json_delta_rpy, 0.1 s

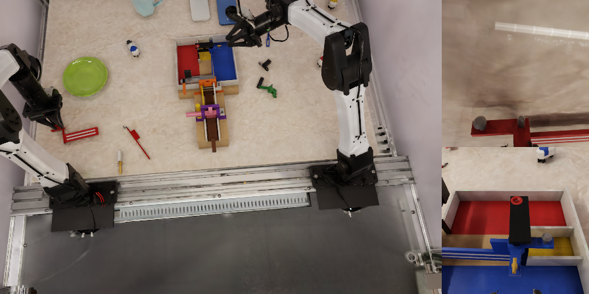R 438 -85 107, -9 87 -48, 99 4 -13, 24. L 221 477 43, -40 -6 -91, 18 -98 -1, 17. Camera -143 -11 912, 28 -2 -96, -8 -100 0

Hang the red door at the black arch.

{"right": {"grip": 0.26}, "left": {"position": {"x": 10.1, "y": -4.0, "z": 2.7}, "rotation": {"roll": -0.1, "pitch": -2.1, "yaw": -1.2}, "grip": 0.02}}
